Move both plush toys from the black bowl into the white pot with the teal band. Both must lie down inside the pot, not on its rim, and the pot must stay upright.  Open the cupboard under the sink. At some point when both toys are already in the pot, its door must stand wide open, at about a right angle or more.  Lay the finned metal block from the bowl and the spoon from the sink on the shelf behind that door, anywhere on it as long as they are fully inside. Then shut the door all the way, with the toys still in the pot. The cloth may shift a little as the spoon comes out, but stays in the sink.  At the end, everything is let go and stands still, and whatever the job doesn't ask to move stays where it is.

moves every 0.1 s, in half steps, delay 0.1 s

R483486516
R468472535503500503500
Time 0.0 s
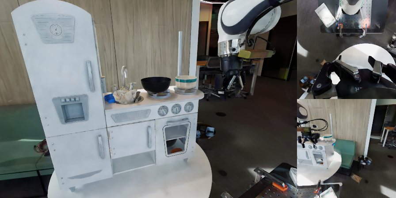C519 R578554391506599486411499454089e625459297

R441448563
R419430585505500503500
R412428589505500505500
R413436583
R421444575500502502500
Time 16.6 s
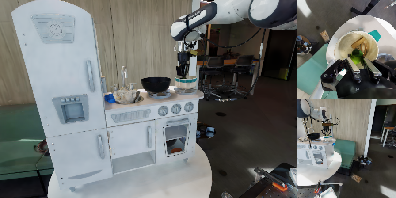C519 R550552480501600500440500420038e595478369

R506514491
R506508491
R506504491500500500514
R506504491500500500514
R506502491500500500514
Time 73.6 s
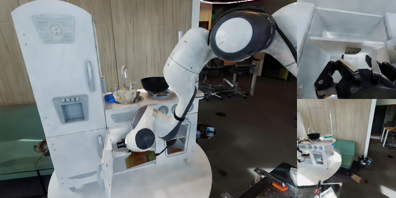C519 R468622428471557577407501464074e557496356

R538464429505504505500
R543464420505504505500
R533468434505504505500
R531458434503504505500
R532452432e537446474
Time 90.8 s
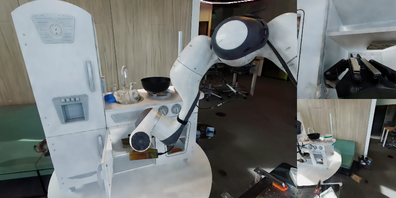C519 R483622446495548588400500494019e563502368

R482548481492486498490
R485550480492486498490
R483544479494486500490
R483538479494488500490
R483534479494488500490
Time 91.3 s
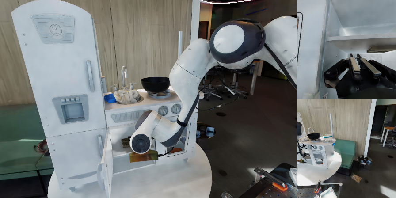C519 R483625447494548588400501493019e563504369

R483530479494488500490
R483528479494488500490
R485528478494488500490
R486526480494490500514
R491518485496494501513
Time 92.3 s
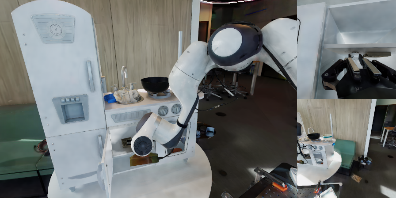C519 R481629444489551586401501487032e561506369

hold
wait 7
R505482481
R507464465
R511448439
R517436418
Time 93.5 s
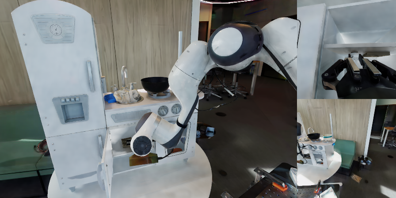C519 R480628442490551585401500488032e561503367

R523428407
R531428403
R535430402
R537434400505500497500
R535448426507500498500
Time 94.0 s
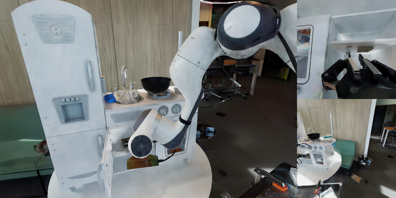C519 R480619426489553584401499488032e563494361

R535444428505502497500
R533442428
R531436417500502498500
R526442436
R522420427492504498468
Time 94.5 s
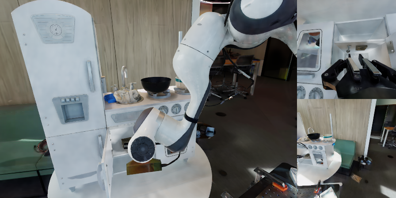C519 R482613412489554583401499488032e565485355

R520400420484508496468
R509382422470508495471
R499368430460506494481
R497366446456506493490
R498370458454506493500
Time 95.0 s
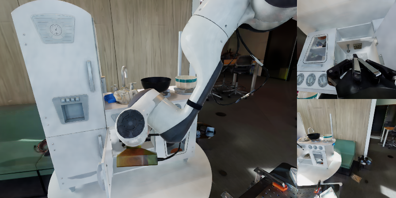C519 R480596399497570572400497498000e572475347

R476386455456506493500
R454398447456508495500
R433432446468506496500
R426462448479504493500
R425486452486504490500
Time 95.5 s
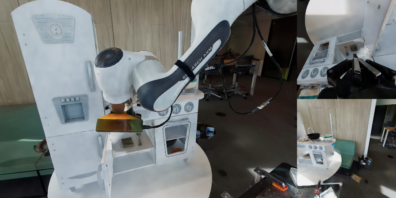C519 R471577390499585553400495506000e578470343

R447506466490502489500
R440514468490504489500
R436514469492506490500
R424510464494508490500
R441508471494506492500
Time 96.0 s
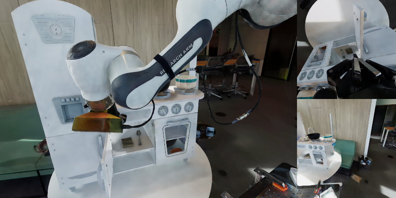C519 R459577383502587550400497508000e570476345

R437512470496508493500
R435514471496510493500
R423514468496512493500
R438542474498510493500
R458564485498508493500e438566491
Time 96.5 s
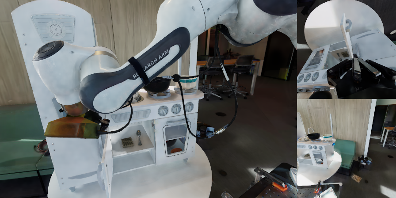C519 R446579375504588547401498511000e560485346

R480576499500506494500e454554495
R490570506501506494500
R492544506
R494532507
R496524507
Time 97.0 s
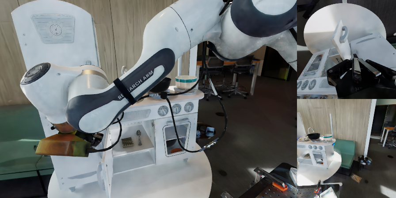C519 R443591374507589546401501514000e553493345

R498524508
R500524508
R500524508
R500524508
R500522508
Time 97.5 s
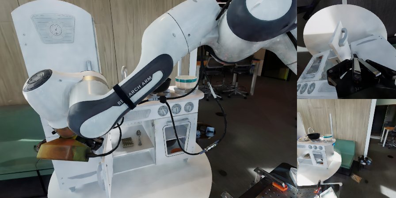C519 R443595374507589545401501515000e552495345

R500522508
R500516508
R500510508
R500506508
R500502508
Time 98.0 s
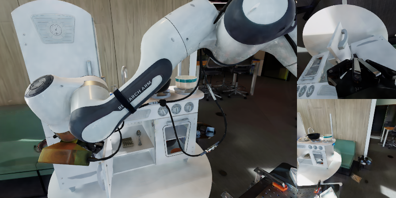C519 R443597374507589545401501515000e551496346

R500502506
R501502504
hold
hold
hold
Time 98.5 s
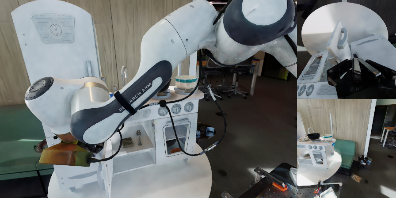C519 R443598375507588547401501514000e552495346

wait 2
R526498502500498500500
R552498507502496500500
R581498512502492500500
R605494516504488499500
R599486515504490499500
R607484519506488500500
R609482519506484500500
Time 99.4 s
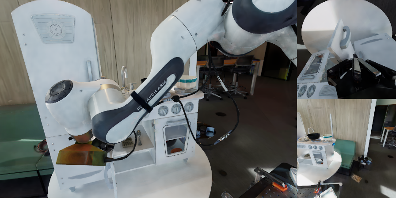C519 R454599379505587549400501510000e558488348

R595484516506484500500
R599484525506484500500
R599484533506482500500
R585486530506484501500
R587486540506482500500
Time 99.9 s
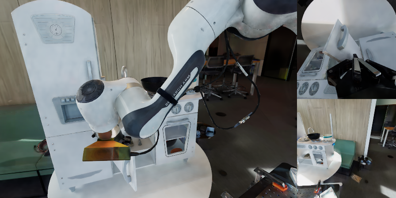C519 R467599385501585552400500501000e567480348

R586486551506480500500
R574486543506482500500
R571486553507482498500
R567484560507480498500
R555484551505480497500
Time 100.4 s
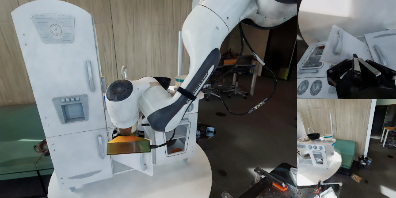C519 R477599395495583556400499493000e574475349

R551484560505478497500
R545486569507478498500
R537486557505480497500
R531488557505482497500
R524488551505482497500
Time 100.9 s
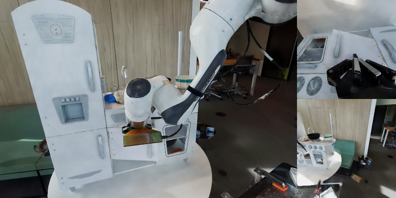C519 R483599408490581558401499484000e578473351

R518488535502484499500
R512488534502484499500
R507488531502486499500e508496500
R503488528502486499500e505496497
R500488525502488499500
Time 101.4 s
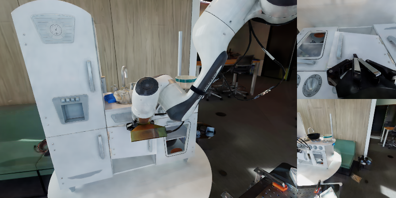C519 R485599416487580558402499479000e580474353

R497488522502488499500
R493490519502490499500
R493492513502490499500
R493494513502490499500
R493496513500490498500
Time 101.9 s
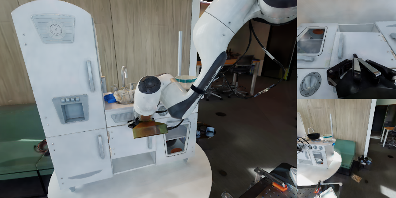C519 R485597420485579559403499476000e580474353

R492498516500490498500
R490500514500492498500
R492500508500492498500
R492500506500492498500
R492500506500494498500
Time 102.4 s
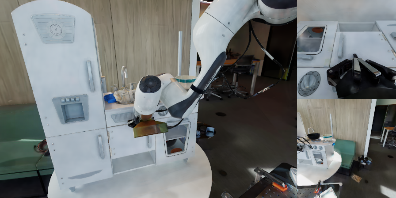C519 R485597421484579559403500475000e580474353

R492500506500494498500
R492500506500494498500
R494498507
R494498507
R496498507
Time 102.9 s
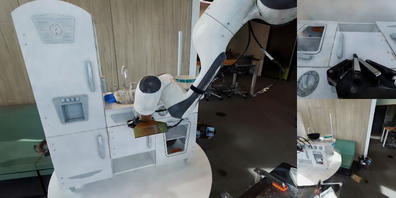C519 R484598421484579559404501473000e580474354

R498496508
R498496508
R500496508
R500496508
R500496508
R504488491
R508480475
R518462447500500500540
R526444420500500500540
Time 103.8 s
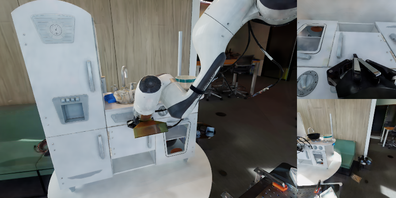C519 R483597420483579559404500472003e580473352

R538426396500502500540
R552418377499502498540
R560422383499504496540
R564430394500504494540
R563456423500504494540
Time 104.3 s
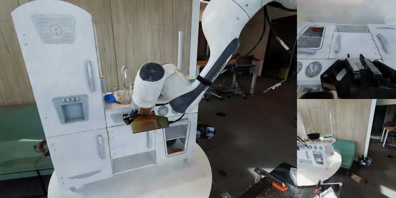C519 R483583407480579558405497470048e585466343

R557480444500504494540
R553498462500506494532
R545508468498506493523
R541510469498506493515
R538508470498504493506
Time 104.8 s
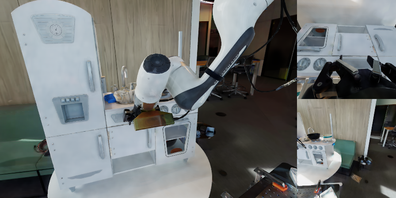C519 R486580403481579559404498471089e589463337

R534506473500504494500
R525502482
R517498490
R509498498
hold
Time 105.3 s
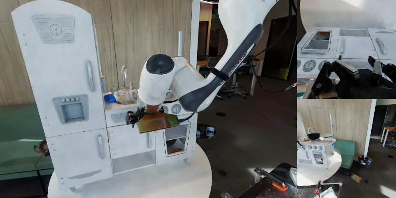C519 R490580399483579559404501472089e591462334

R497502503
R495502503
R493502502
R493502502
R493502502
R493502502
R493502502
R493502502
R493504502
R495504503
R496504501
R498504501
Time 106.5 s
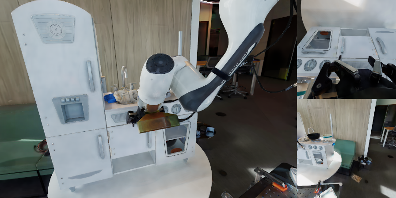C519 R490580400484579559404501473089e591461334

hold
hold
hold
hold
hold
